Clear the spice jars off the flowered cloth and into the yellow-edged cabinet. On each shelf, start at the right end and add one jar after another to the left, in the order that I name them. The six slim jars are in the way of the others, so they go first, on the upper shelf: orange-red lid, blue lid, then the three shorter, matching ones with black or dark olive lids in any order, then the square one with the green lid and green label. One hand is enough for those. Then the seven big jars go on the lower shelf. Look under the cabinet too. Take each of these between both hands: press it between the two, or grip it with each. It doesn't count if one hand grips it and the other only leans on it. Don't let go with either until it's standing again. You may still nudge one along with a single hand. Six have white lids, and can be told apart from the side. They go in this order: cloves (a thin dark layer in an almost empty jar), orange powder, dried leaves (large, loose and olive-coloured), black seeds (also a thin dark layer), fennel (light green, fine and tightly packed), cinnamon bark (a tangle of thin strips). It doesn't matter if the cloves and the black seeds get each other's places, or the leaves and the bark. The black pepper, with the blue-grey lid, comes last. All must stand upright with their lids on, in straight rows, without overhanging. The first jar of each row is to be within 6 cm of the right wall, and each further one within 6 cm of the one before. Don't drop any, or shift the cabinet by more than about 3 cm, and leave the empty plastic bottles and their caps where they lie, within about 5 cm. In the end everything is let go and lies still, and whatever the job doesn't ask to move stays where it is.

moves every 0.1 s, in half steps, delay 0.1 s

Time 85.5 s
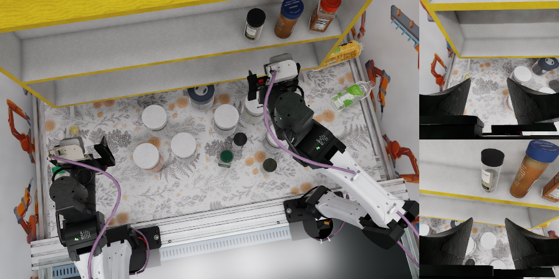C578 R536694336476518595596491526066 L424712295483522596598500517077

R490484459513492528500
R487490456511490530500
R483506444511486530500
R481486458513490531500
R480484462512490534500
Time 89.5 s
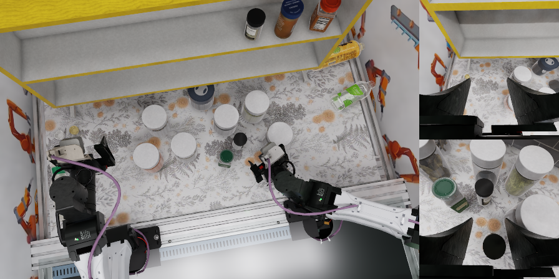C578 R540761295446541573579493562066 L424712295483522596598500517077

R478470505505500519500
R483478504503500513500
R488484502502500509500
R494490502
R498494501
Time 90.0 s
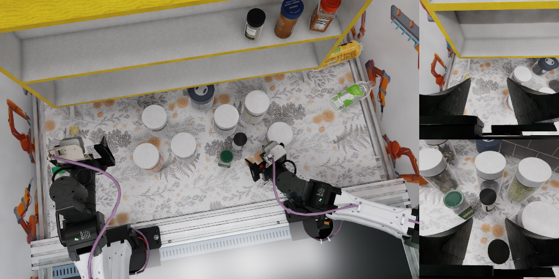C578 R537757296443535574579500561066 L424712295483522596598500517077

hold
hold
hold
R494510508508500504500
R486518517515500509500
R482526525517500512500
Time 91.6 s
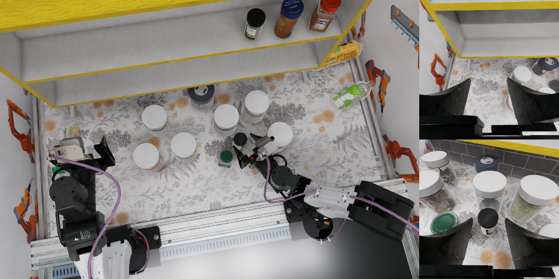C578 R528760307441513580580502559066 L424712295483522596598500517077

R497542503497494490500
R497548500494494487500
R502550496490494485500
R504554492489494483500
R505556491488494482500
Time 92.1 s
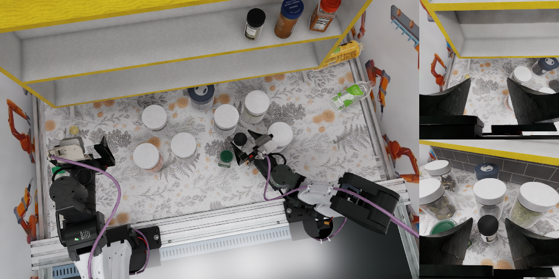C578 R527759309441507580580502559066 L424712295483522596598500517077

R505556491488494482500
R507556489486494480493
R507556489486494480492
R508556488486494480495
R508556488486494480500
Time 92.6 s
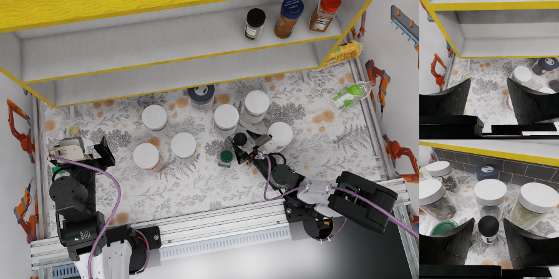C578 R526759309440506580580503560059 L424712295483522596598500517077

R510556490486494480500
R510556490486494480500
R510556490486496480500
R510556490486496480500
R510556490486496480500
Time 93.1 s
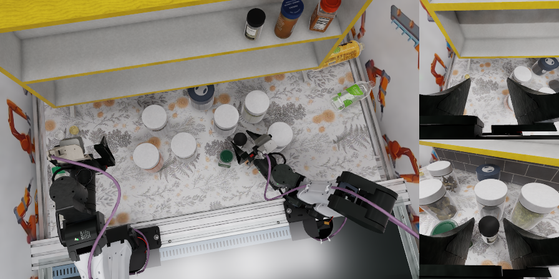C578 R526759309440506579580503560059 L424712295483522596598500517077

R510556490486496480500
R510556490486496480500
R511556491486498480460
R511556491486498480460
R511556491486498480460
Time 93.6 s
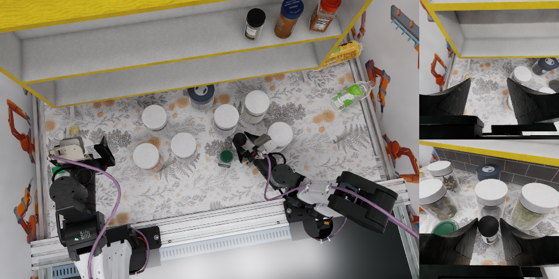C578 R526759309439506579579503561044 L424712295483522596598500517077

R511556491486498480460
R511556491486498480460
R511556491486498480460
R511556491486498480490
R511556491486498480490
R511556491486498480490
R511556491486498480490
R511556491486498480490
R511556491486498480490
R511556491486498480490
R511556491486498480490
R508530494493498485514
R503502497500500490513
R503502497497500487512
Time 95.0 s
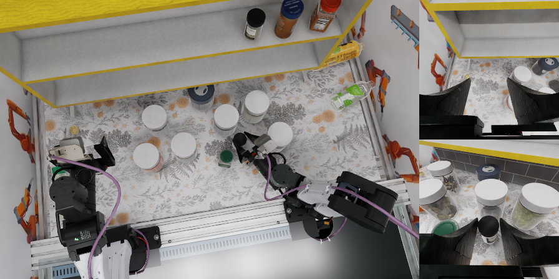C578 R526759309439507579579503561049 L424712295483522596598500517077

R504500499493500485500
R500496500491498486500
R497492503490498488500
R495498504492498491500
R497502503494498492500
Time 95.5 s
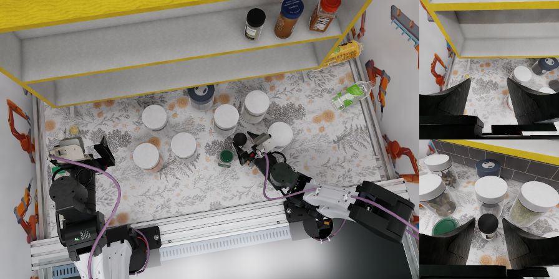C578 R527758308439513578579500561055 L424712295483522596598500517077

R498500504
R495490507
R492482506
R492478506
R495484504
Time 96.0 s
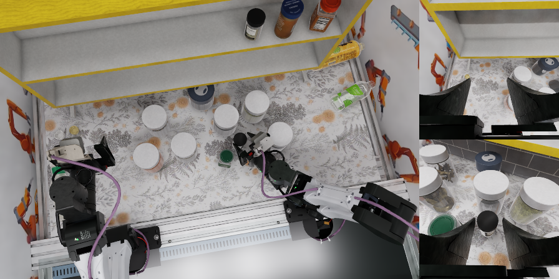C578 R527760308439518577579499562055 L424712295483522596598500517077

R498490501
R498498501
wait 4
R502510499
R500520497
R500520497
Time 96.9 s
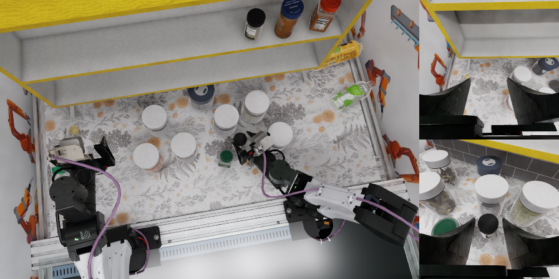C578 R527759309439517578579500562055 L424712295483522596598500517077

R505522496
R508520494
R509526492
R511528491
R511524491
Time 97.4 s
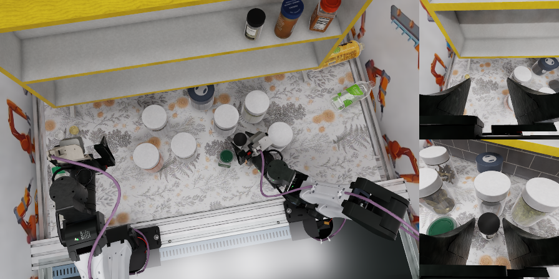C578 R526762309439517578579499562055 L424712295483522596598500517077

R508522491
R510524490
R510520490
R511512491
R509506492501502502460
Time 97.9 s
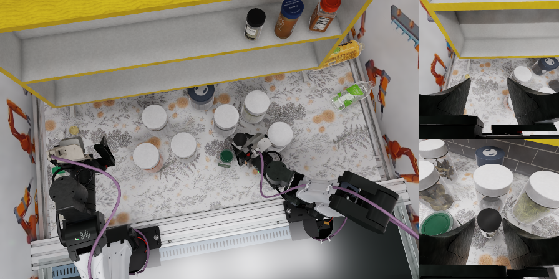C578 R526765309439517577578500562055 L424712295483522596598500517077

R512510493500502500460
R514516491500502497460
R513514494500502497460
R512514495500502497460
R510514497
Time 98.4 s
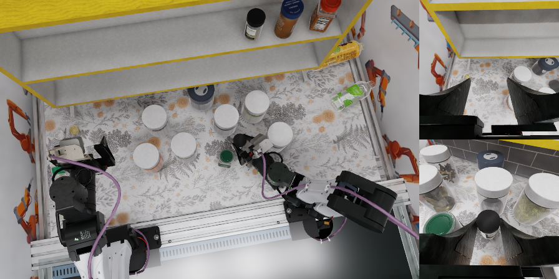C578 R526764308438515577578501562044 L424712295483522596598500517077

R509514498
R509514498498502494490
R507514499498502494490
R507514499498502494490
R507514499498500494490
